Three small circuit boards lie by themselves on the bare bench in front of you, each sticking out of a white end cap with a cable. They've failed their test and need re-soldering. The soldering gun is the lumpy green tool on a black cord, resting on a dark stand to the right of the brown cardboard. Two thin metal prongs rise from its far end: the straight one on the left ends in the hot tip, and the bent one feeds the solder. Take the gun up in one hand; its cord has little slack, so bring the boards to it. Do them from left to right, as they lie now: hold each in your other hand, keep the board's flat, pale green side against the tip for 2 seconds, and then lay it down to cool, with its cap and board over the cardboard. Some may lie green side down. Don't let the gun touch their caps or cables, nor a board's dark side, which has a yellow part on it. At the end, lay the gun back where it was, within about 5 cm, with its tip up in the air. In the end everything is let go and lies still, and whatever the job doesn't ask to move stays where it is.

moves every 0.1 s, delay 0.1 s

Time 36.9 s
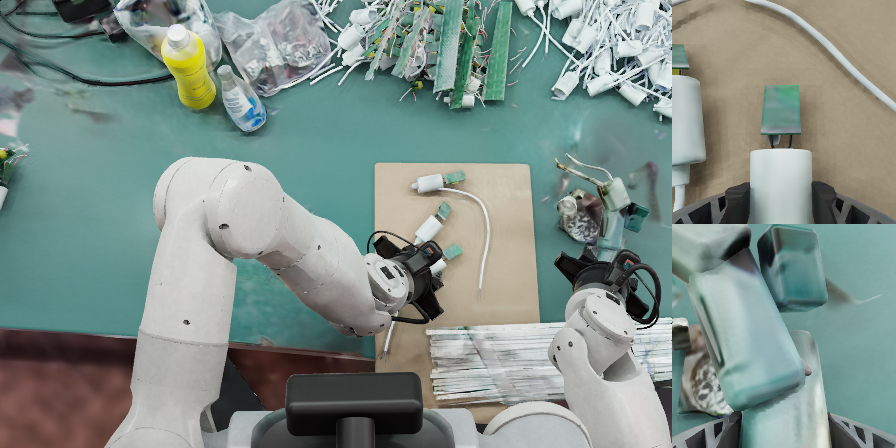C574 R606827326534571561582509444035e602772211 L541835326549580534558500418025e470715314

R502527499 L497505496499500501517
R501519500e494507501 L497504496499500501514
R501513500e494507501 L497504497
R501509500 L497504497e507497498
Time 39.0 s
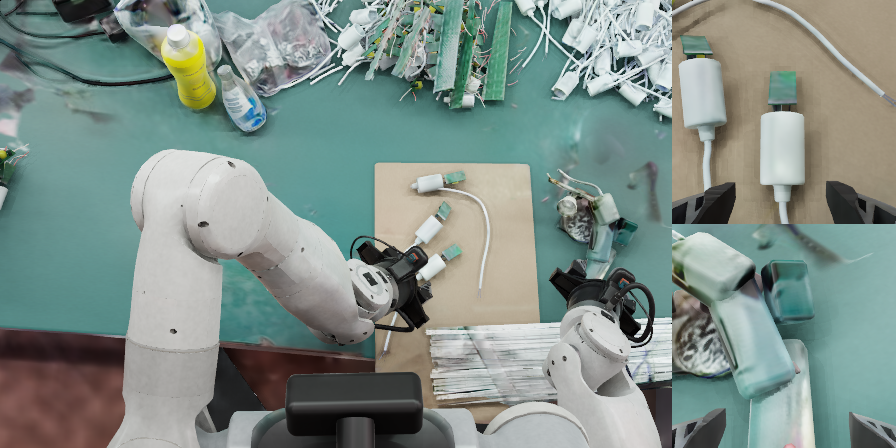C574 R605822320534572561581510443054e599771206 L531822321548581533558500418041e464703311

R503470499 L485469499e471476489
R503485500e496503499 L492483500e481490495
R501494501e496504499 L498493502
L500498501
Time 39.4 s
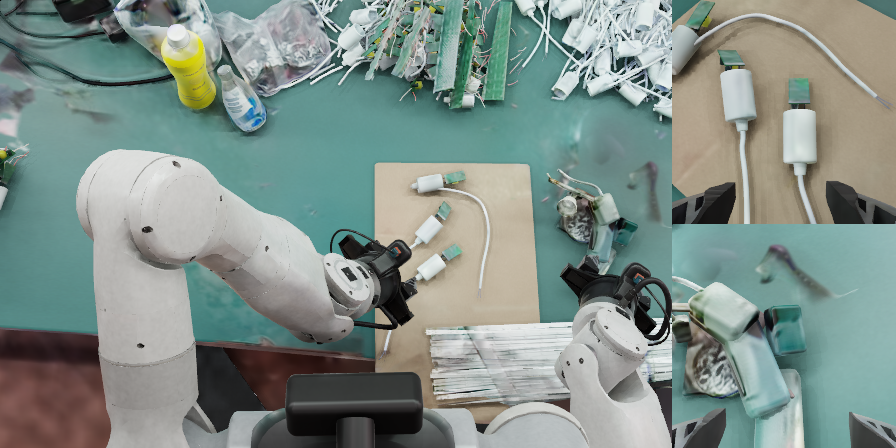C574 R606815320534572561582510443054e599770204 L527814320548581534558500418041e456695308

hold
hold
L501499502
hold
hold
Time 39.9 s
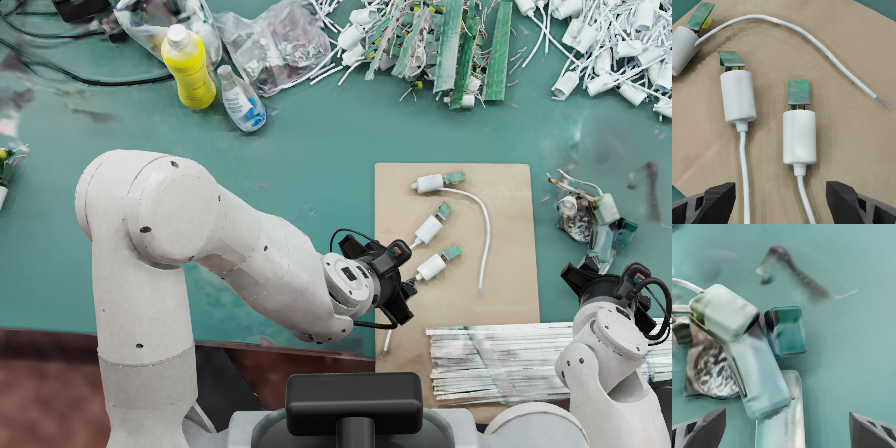C574 R606814320534571561582510443054e598770204 L527814321548581534558500418041e456695308

hold
hold
hold
hold
